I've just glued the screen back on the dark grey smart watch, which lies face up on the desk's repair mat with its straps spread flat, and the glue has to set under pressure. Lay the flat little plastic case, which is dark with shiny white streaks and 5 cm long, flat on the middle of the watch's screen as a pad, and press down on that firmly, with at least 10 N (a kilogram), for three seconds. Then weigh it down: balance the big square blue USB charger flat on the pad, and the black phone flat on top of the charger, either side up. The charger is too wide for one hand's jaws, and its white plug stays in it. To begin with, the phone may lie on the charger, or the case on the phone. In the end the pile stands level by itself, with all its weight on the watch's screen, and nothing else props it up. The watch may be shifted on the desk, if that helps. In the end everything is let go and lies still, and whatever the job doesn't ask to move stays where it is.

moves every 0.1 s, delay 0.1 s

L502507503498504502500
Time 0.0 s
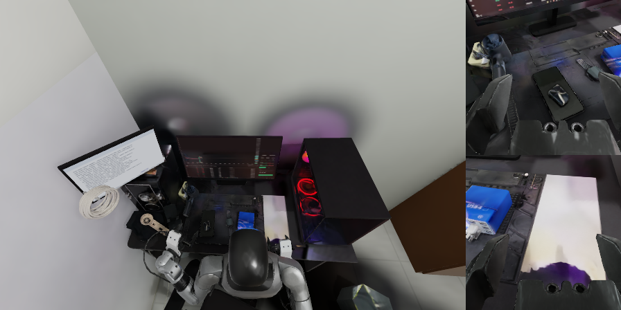C550 R547741324490534593599501510084e555709239 L443718327540525588591499459084e454728264

L504515506495508505500
L509532513489516511500
L512545518485522515500e474484505
L515556522482528519492e468480514
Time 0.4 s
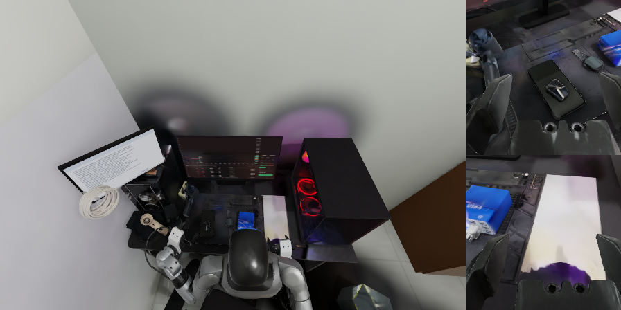C550 R547741324490534593599501510084e555709239 L446726331550538578583502445084e449726267

L517561523481530519492
L516561522481529518492
L514560519480528519500
L510548512484521515500e486484537
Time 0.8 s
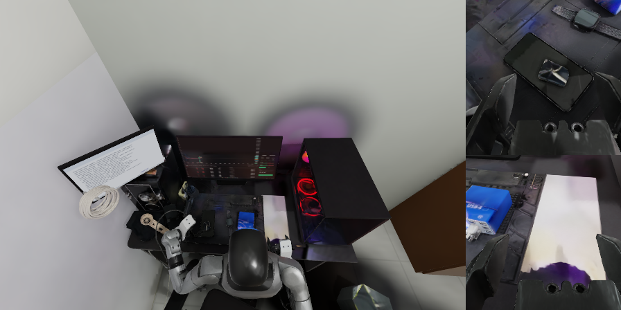C550 R547741324490534593599501510084e555709239 L451745340561564546559503419074e440721276

L506537506487516512500e490485528
L503520501493508505500
L504507503498503501500
L500499502
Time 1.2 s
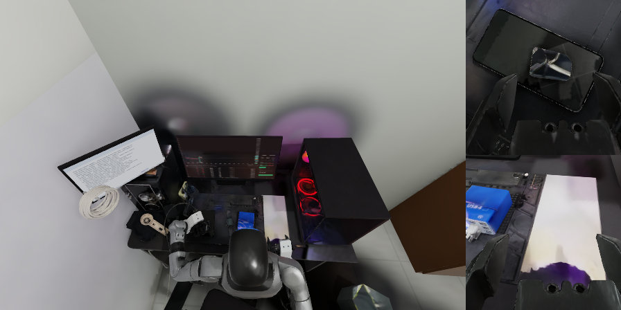C550 R547741324490534593599501510084e555709239 L453756341560575528546496412074e438718285

L499495504
L499495504
L499495504
L499495503
L499496503
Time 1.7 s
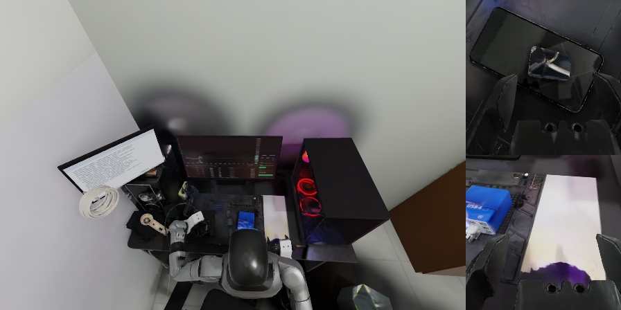C550 R547741324490534593599501510084e555709239 L453755341560575529546497412074e438718285

L499497502
L500498501
hold
hold
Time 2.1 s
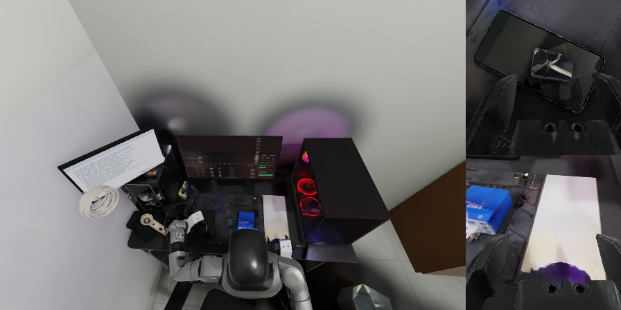C550 R547741324490534593599501510084e555709239 L453755342560575530547498412074e437717285

hold
hold
L503507502
L506512504
L510520505
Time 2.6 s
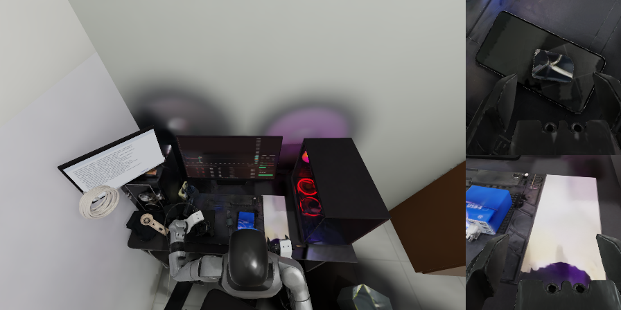C550 R547741324490534593599501510084e555709239 L453755343560574531547498412074e438718285

L512525504
L509522503
L506516501e501500504
L503509500499501501464e498497502
